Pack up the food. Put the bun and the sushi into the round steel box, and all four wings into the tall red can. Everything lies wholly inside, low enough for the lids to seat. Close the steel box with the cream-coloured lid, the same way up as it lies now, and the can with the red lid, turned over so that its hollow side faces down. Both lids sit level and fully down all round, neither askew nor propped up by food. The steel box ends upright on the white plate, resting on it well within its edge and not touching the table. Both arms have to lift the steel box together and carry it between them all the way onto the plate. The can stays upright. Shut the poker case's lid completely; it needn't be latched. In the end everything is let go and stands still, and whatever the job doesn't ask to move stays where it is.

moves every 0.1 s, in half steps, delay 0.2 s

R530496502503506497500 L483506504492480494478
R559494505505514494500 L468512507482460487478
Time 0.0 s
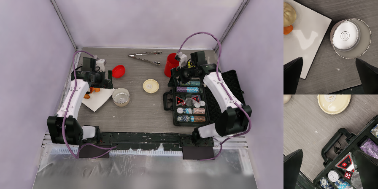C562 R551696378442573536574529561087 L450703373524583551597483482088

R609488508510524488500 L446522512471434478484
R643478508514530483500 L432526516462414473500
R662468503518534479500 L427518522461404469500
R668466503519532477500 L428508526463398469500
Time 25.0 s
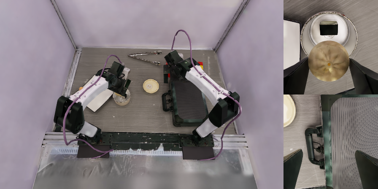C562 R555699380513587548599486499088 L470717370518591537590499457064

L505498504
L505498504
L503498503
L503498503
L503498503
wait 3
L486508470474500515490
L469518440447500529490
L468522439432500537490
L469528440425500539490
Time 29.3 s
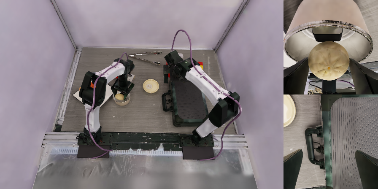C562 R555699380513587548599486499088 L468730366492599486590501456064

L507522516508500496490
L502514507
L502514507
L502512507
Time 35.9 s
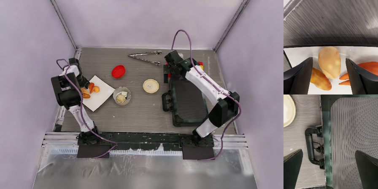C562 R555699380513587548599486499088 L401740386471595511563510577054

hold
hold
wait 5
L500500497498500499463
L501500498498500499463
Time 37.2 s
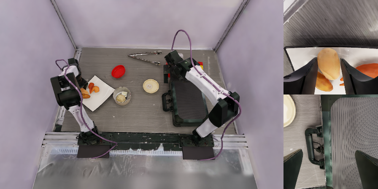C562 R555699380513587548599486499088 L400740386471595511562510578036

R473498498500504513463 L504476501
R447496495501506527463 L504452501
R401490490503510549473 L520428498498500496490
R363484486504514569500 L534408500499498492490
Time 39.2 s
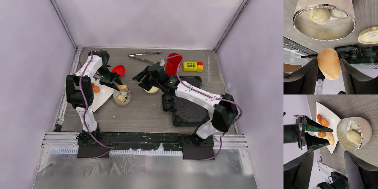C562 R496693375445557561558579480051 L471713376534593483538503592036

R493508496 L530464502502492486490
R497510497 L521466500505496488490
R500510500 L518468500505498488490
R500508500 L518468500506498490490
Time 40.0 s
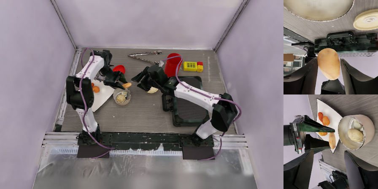C562 R495694374443556560557579480051 L478708375544588484532502595036

hold
hold
hold
hold
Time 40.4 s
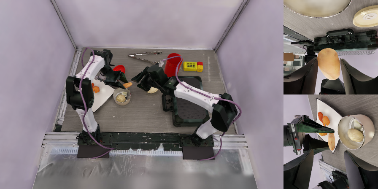C562 R495694374443556560557579480051 L479707376545588484532501595036

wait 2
R495506503497496500500
R486514507497492500500
R477520509496492502500
R471518512499494502500
R467506514502496504500
R466496516505498507500
R461488515508498509500
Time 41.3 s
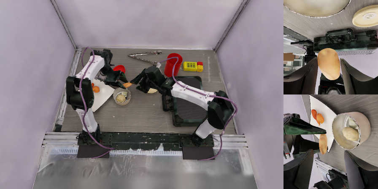C562 R493701374443561555560577477051 L479707376545588484532500595036

R460484513508498509500
R467478514508500509500
R477472515508500509500
R486468517508502509500
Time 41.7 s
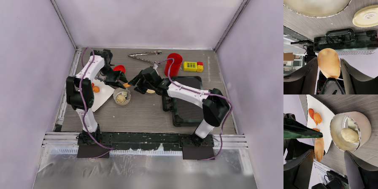C562 R489705374443561554561576478051 L479707376545588484532501595036

R490466515508502509500
R490468515506502508500
R491470514506502508500
R492472512505502507500
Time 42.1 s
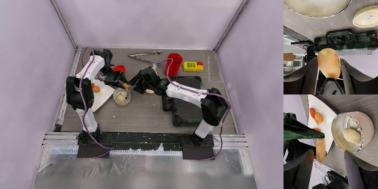C562 R488705374442561554560577479051 L479707376544588484532501595036

R497482510505502504500
R500492506
R502498504
R503500503
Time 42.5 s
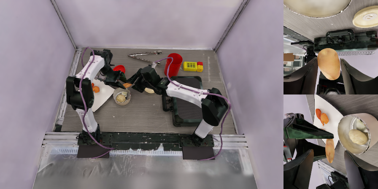C562 R486701376440557556558579481051 L479707376544588484532501595036

hold
hold
R502500501500500500460
R502500501500500500460
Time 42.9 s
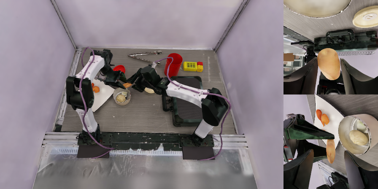C562 R486701376440557556558579481051 L479707376544588484532501595036

R502500501500500500467
R497498500499500502492
R498498499500500500493
R498498499500500500493
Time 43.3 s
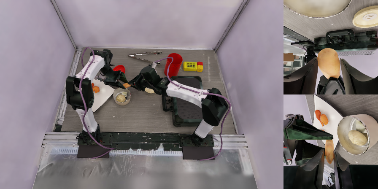C562 R486702376441558556558579481014 L479707376544588484532501595036

L500502500498500499516
L500502500500500500516
L500500500498500499515
hold
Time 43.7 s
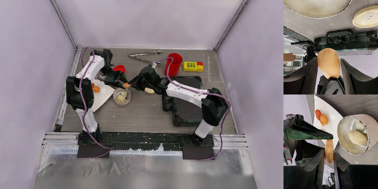C562 R486701376441558556558579481014 L479707376544588484532501595043

hold
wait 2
R518490497 L479488509
R536478494 L460474516
R560468503500500494490 L422482515501494511500
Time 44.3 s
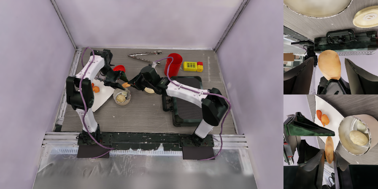C562 R486701376441557557558579481014 L479707375544588484532501595051

R580458507502500488490 L387504512500488521500
R605460537502500473490 L361538498497484537500
R620470557505498457490 L347554489497482547500
R630476576504498446490 L341564481498480556500
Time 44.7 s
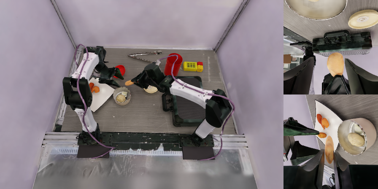C562 R493697379444558559558578479014 L469703379542590488528500596051

R637494576502496436490 L337566480501480558500
R640518573497496429490 L333566487504478561500
R642536573494496424490 L329566492507478563500
R647538571492496423490 L326568495507478563500
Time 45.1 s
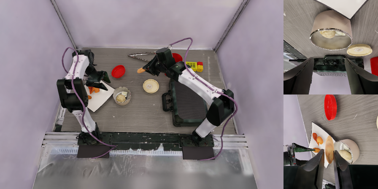C562 R511686395457562566569569480014 L448712377523597488515508598051

R647528574492496423490 L326566495505478565500
R648518576494498424490 L325562496505478565500
R648514576494498424490 L327560498505480565500
R650514574494500424490 L351550497506482558500
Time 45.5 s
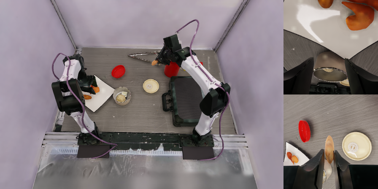C562 R530685411479570568586546478014 L425721375499600490500510600051

R648514573492500425490 L374542498506486549500
R628516556490500434490 L413528500503492537500
R607516541490498444490 L442518501502496525500
R569518511487496460490 L463514497499498517500
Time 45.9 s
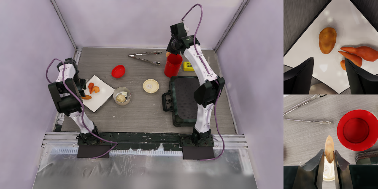C562 R550682427503570571595520476014 L407728375479597492489506599051

R542516494486496473490 L472514492497500513500
R521516484489496483490 L475514489495500512500
R513518485490496487490 L476514488495498512500
R512518486491496489490 L481512489495498509500
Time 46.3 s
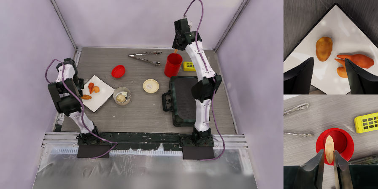C562 R560682432514570570597505475014 L404728376474596493488504599051

R510518488489496491490 L485508493498498506500
R509518486491498492490 L491504498
R506516490492498494490 L498504499
R505512494495500496490
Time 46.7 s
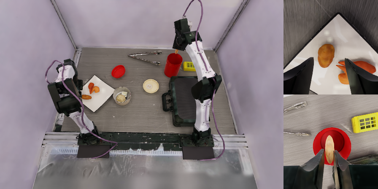C562 R561682432515570569597502477014 L401729374470595491487505599051

R503506497
hold
hold
hold
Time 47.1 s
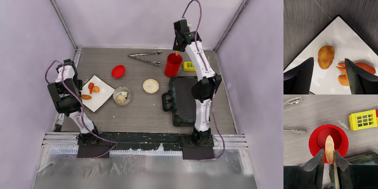C562 R562684431517572567597499477014 L401730374469595491487505599051

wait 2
R497524500492500504490 L515510494497508495500
R496550502485500506490 L528520492495514490500
R494584500475500508490 L533530492496516489500
R487612502467500511490 L533534499499516489500
R492626506463500513490 L526538506502512491500
R494626508464502514490 L520538514505510494500
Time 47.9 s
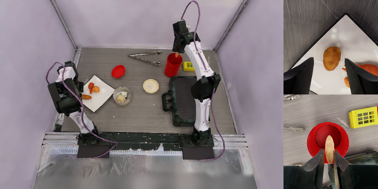C562 R562690430517576563597497478014 L403733371471595489491509599051

R496606515471502515490 L514538514507506495500
R496582520481502516490 L510536516505506497500
R492556522490502515490 L510524516505504497500
R493544520494502513490 L509512518505504497500
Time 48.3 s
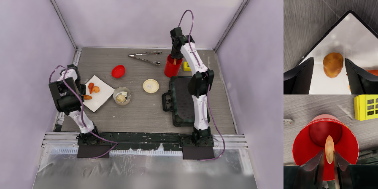C562 R563710431516587548597494478014 L404739371473596489494510599051

R492536522498502512490 L510504516507504498500
R492532525501502511490 L510502513505504497500
R491522523504502511490 L510502513505504497500
R490512521505500510490 L510504513505502497500
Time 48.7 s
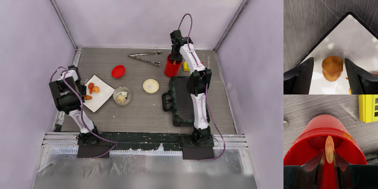C562 R563718432514589542597495478014 L404741371473596489495510599051

R490506518505500510490 L510502513505502497500
R490508512504500508490 L508502512
R491508511501500508490 L508502509
R491508508501500508490 L502502504
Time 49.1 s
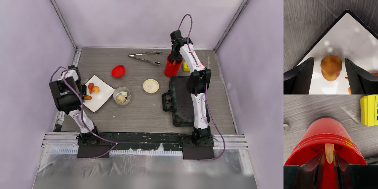C562 R563719434514589544597496478014 L405741372474596490496509600051

R494506508500502506490
R495504509
R496502507
R498496506
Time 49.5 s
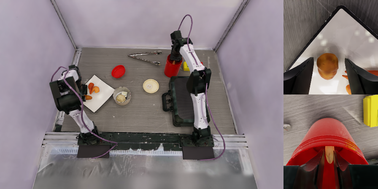C562 R563720434512589543598498478014 L406741373474596492497507600051

R499492504
R500488503
R500492500
hold
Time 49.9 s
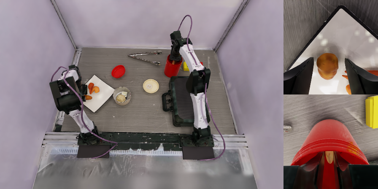C562 R562721435511589544597499477014 L406741373474596492497507600051

R501502496
R501502496
R501502496
R501502496
R501502496
R503502497
R503502497
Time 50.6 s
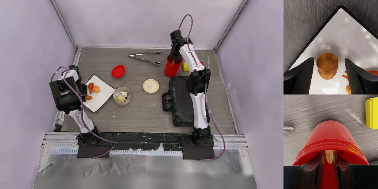C562 R562720436511589544597500477014 L406741373474596492497507600051

hold
hold
hold
R503502500500500500514 L501500498499500502462
R501500498500500500509 L500500497499500502462
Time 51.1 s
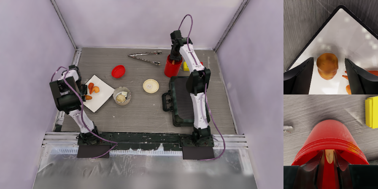C562 R562720435511589544597499477014 L406741373474596492497507600051

R501502498500500500508 L500498500500500503472
L497498503502500501480
L496498502502500501480
L497498503502500501480
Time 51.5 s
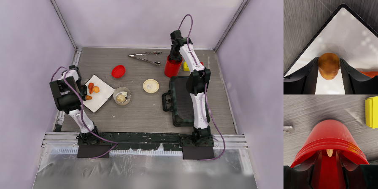C562 R562720435511589544597499477023 L406742372475596491497508600034

R500494503 L497498503
R497464497508498499500 L499472502
R495434493515498497500 L499448502
R493390484525498495500 L517422504501502496490
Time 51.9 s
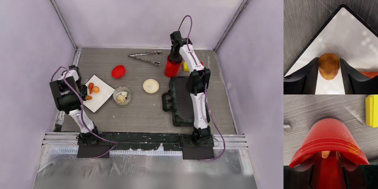C562 R562721434511590542597499477023 L406742372475596491497508600034

R490342481536500494500 L537400505502504491490
R473318470543500499500 L586398507502510476490
R457318461544500503500 L634402503502516460490
R425376431534502518500 L667412497500518448490
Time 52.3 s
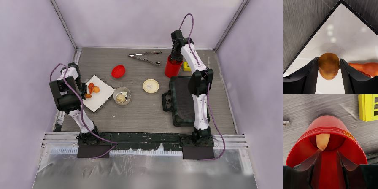C562 R563712431514587547597498477023 L407736373476596490498510600034

R399432412524504533500 L681418493498518441490
R378474397518506547500 L684416493499518439490
R364480401519506555500 L684412496499516436490
R356472407522506563500 L686410497499516436490
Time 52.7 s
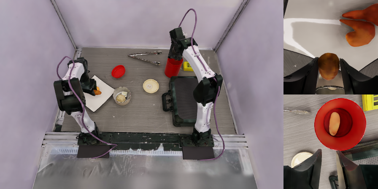C562 R553696419508581559597507477023 L428727375493599490511510599034

R351462410524506568500 L686410497497516435490
R351458410524508570527 L683414495495516435490
R350460408522508571527 L682418492492514435490
R352462406520508572520 L654428491491512443490
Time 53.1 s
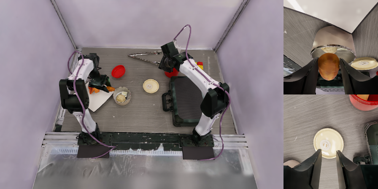C562 R535698401492577563593529476027 L453718376516598491524505597034

R354462406519508571500 L629434493490508450490
R359462410517510570500 L582444493493502462490
R362458412518512568500 L549454494494500474490
R385458432516514561500 L529462490496498481490
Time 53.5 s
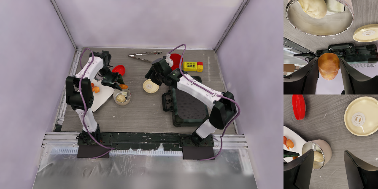C562 R514699382472569567581554479050 L474712376536592486533502594034

R408456448516514553500 L522464492497498485490
R447454482512514539500 L521466494496500486490
R473456501511512527500 L519466493498500487490
R489462509509510518500 L518470494498500487490
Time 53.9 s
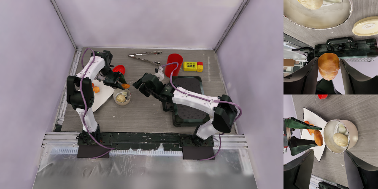C562 R496699369458558570567572480050 L477711376540591485532501595034

R494470508505506512500 L514480493498500490490
R495476503505504510500 L508486494
R494478500505502507500 L503490497
R496480499505500507500 L500494500
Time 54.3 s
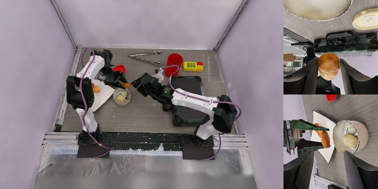C562 R494696370458553573561577479050 L479708376544588484532502595034

R497484497 L499496502
R497492497 L499496502
L499496502
R498508499
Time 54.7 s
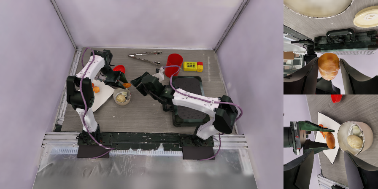C562 R494693370457550575558579480050 L479707375545588483532502595034

R500508497
R500508500
R500506500
R500506500
R498506499
